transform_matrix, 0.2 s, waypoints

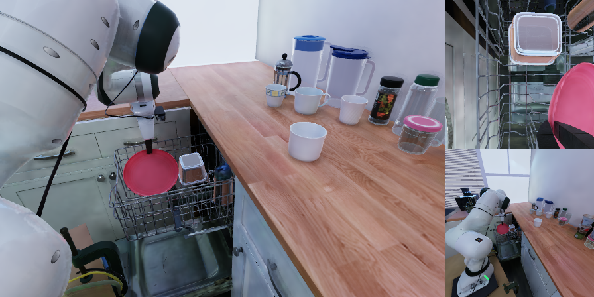R 386 552 -105, -5 -5 -100, -32 -95 6, 7. Camera 114 -257 389, 52 67 -52, 79 -62 -1
matrix: 0.947 -0.317 -0.051 0.386 -0.319 -0.947 -0.046 0.552 -0.034 0.060 -0.998 -0.105; gripper: 0.007

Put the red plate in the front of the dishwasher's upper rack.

matrix: 0.946 -0.324 -0.019 0.390 -0.324 -0.945 -0.050 0.556 -0.002 0.054 -0.999 -0.112; gripper: 0.000
